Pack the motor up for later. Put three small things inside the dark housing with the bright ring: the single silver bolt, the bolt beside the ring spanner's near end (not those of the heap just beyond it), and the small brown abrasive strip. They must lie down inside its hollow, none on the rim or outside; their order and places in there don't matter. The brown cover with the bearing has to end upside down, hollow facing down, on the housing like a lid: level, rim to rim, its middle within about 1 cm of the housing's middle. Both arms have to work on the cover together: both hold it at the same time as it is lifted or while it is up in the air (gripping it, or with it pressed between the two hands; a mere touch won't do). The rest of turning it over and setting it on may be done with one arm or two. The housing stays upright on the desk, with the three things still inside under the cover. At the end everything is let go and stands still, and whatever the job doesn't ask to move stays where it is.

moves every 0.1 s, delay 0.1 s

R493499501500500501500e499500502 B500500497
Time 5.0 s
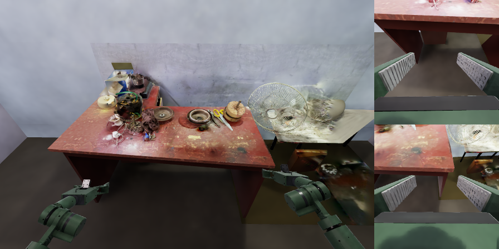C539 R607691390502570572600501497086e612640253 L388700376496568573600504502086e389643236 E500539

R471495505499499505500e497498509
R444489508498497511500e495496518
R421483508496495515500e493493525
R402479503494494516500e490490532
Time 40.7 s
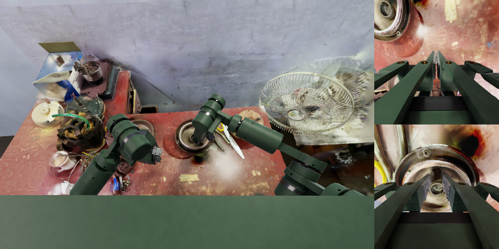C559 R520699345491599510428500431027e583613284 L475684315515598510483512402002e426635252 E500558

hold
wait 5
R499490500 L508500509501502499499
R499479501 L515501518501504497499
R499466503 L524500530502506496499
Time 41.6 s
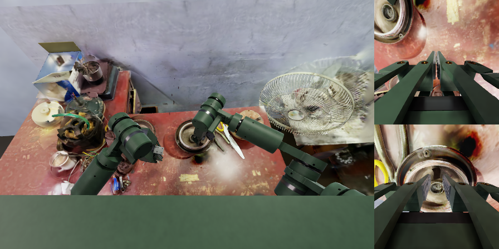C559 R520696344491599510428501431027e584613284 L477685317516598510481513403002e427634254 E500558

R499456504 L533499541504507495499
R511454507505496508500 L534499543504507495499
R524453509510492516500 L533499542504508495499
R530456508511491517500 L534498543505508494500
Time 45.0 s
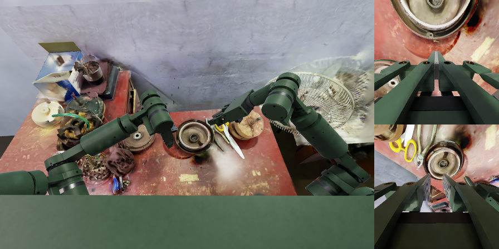C559 R531659350459588526441497419027e614620280 L486689333508600504551499414000e422618285 E500558

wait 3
L501504501500499500514
L503507502500499500507
L505512503500500500514
L507516503501500500508e513503492
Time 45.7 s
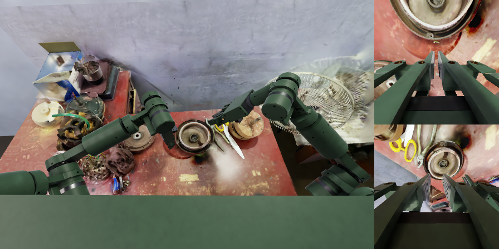C559 R531659350459588526441497419027e614620280 L487691334508600504552499415007e423618284 E500558

L507517503501500501517e515503490
L508518502500500500513
L506513503500500500513
L503509502500500501507
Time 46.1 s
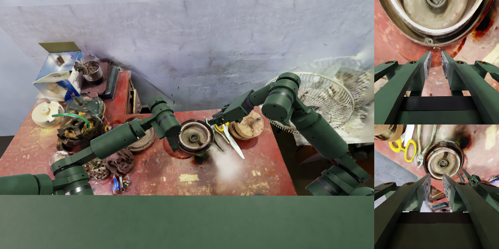C559 R531659350459588526441497419027e614620280 L490698335508600505552500415023e427619282 E500558

L502504501500500500505
Le504501496
Le504501496
hold
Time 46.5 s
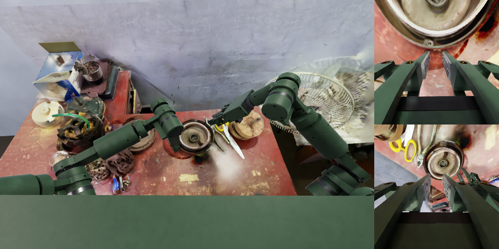C559 R531659350459588526441497419027e614620280 L490700336507600505552500415028e428619281 E500558

hold
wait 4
L501501500
L501502500
L501502501
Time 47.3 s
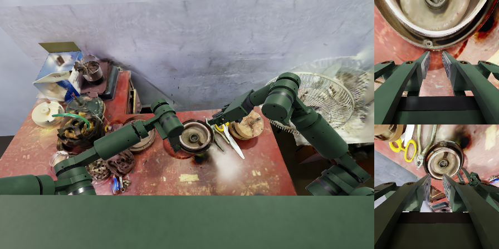C559 R531659350459588526441497419027e614620280 L491700336507600505552500415028e429619281 E500558

L502502501
hold
L501501501
L501502501
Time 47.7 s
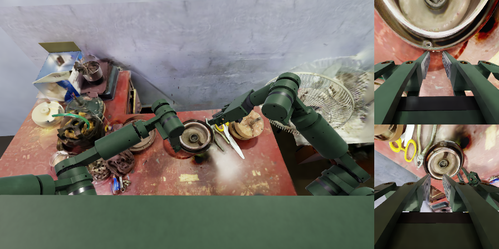C559 R531659350459588526441497419027e614620280 L491701336507600505552500415028e429619281 E500558

hold
L501501500e505500497
L501502501e505500497
L501503500
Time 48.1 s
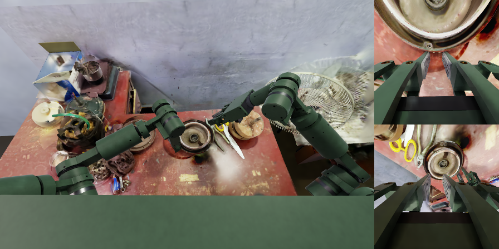C559 R531659350459588526441497419027e614620280 L491701337507600505552500415028e430619281 E500558

L500503500
L500502500
L500502500
L500502500
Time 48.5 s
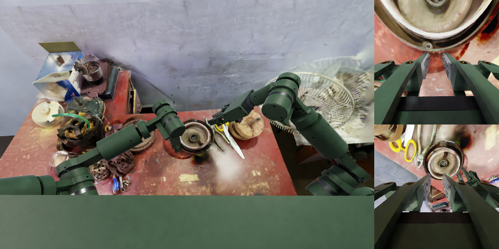C559 R531659350459588526441497419027e614620280 L492702337508600505552500415028e430619280 E500558

L500503500
L500502500
L500500500
hold
